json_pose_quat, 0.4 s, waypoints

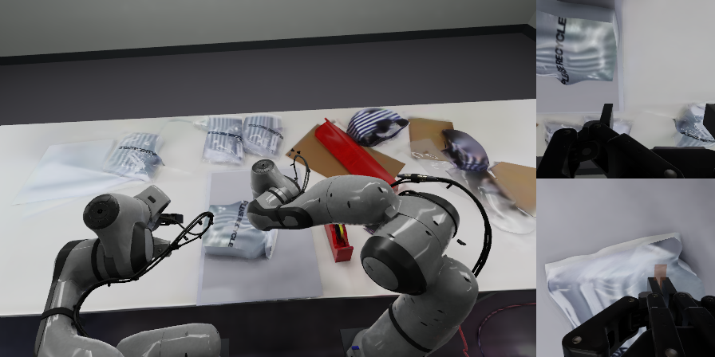R 435 29 170, -2 -1 -100, -87 50 1, 8. L 350 361 384, 46 3 -89, 1 100 3, 89. Camera -113 36 1123, 64 -2 -77, -7 -100 -3
{"right": {"position": [0.435, 0.029, 0.170], "rotation": [0.012, 0.499, -0.866, 0.001], "gripper": 0.008}, "left": {"position": [0.350, 0.361, 0.384], "rotation": [0.238, 0.007, 0.971, 0.015], "gripper": 0.089}}

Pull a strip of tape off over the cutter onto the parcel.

{"right": {"position": [0.475, 0.123, 0.158], "rotation": [0.004, 0.626, -0.779, -0.001], "gripper": 0.000}}
